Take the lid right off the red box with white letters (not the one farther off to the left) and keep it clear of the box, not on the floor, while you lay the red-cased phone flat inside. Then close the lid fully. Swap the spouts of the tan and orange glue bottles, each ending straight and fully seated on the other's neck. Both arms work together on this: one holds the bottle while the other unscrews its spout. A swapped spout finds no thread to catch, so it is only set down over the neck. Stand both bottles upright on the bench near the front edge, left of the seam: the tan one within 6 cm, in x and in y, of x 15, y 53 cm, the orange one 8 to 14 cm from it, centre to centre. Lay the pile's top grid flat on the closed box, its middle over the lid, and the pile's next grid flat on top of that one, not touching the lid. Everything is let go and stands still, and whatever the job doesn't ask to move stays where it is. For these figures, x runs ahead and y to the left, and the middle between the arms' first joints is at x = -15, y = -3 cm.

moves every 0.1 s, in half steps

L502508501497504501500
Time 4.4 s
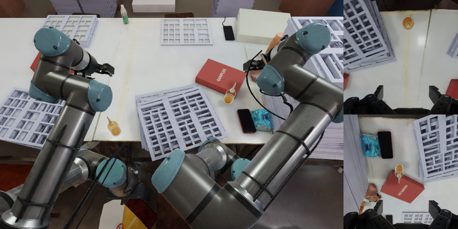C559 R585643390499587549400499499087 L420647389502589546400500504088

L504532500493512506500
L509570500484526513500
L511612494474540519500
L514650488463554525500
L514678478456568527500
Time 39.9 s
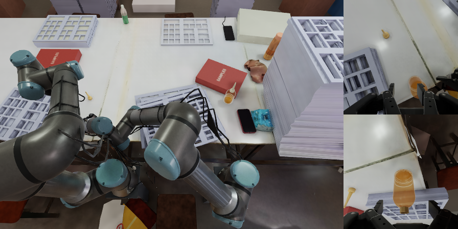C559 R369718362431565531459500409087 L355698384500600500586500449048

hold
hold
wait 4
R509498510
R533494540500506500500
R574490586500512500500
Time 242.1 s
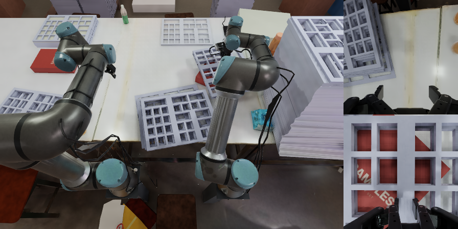C559 R585730490500600500477500597029 L409688419523597505403523502087

R500508500500500500533
R500506500500500500533
R500504500500500500533
R500494500500500500527
R500482500500500500512
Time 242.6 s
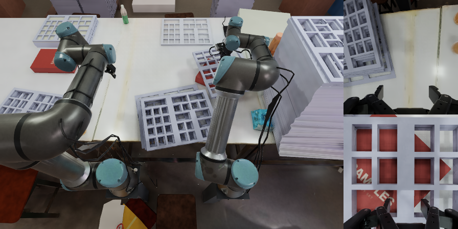C559 R585731490500600500477500597062 L409688419523597505403523502087

R500476500500500500525
R500468500500500500526
R502464501500500500526
R502462501500500500526
R502470501500500500513
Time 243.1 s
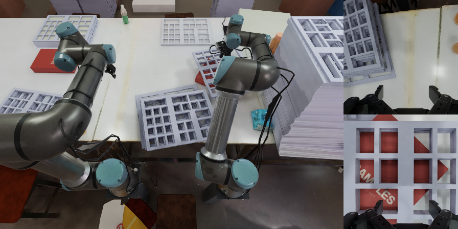C559 R585728490500600500477500597088 L409688419523597505403523502087

R502476501
R502484501
R500488500
R500492500
R500496500
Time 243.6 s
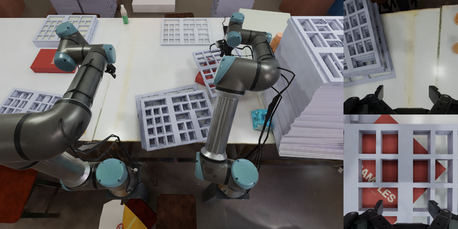C559 R585725490500600500477500597087 L409688419523597505403523502087

hold
hold
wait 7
R499458482
R497366437
R493280386
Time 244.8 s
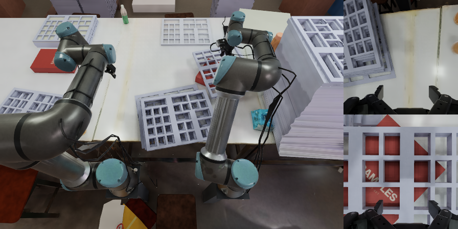C559 R585720487500600500477500597087 L409688419523597505403523502087

R493296395
R490306391
R492368423
R496416448
R497452471
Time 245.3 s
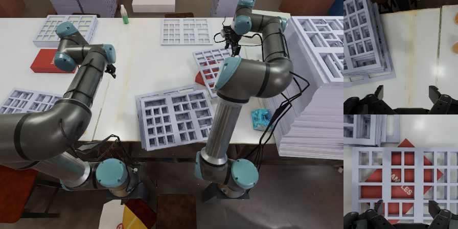C559 R584695474500600500477500597087 L409688419523597505403523502087

R498476484
R499488493
R500492496
R501496498
hold
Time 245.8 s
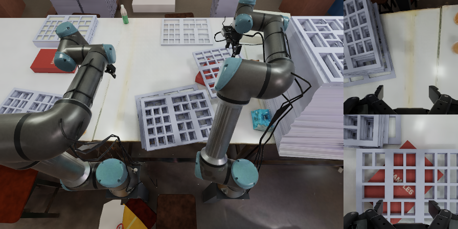C559 R584693472500600500477500597087 L409688419523597505403523502087

hold
hold
hold
hold
hold
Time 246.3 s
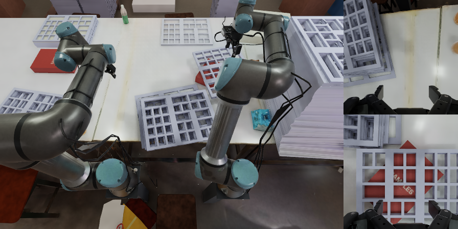C559 R584692472500600500477500597087 L409688419523597505403523502087

hold
hold
hold
hold
hold
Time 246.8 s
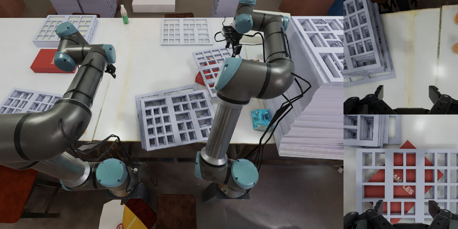C559 R584693473500600500477500597087 L409688419523597505403523502087

hold
hold
hold
hold
hold
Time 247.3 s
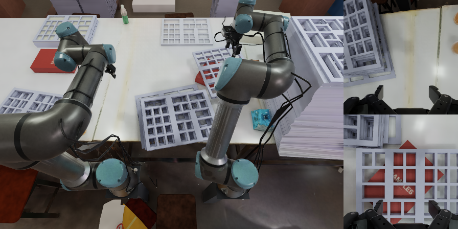C559 R584693473500600500477500597087 L409688419523597505403523502087

done
